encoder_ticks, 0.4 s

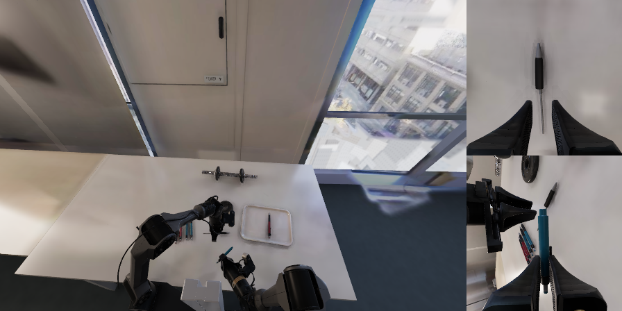R joints 97 99 -25 73 -53 63, 136 7 80, 71 51 -48, -33 -37 -87, 9. L joints -42 112 -73 -4 55 50, 270 55 47, -3 1 -100, -100 -3 3, 22. Camera -100 -42 952, 71 4 -71, 6 -100 1
3156,3179,1763,2879,1440,2764,9,1569,3325,1215,1998,2672,2615,22

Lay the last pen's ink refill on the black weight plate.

3156,3179,1763,2879,1440,2764,0,1579,3332,1245,1999,2635,2602,22
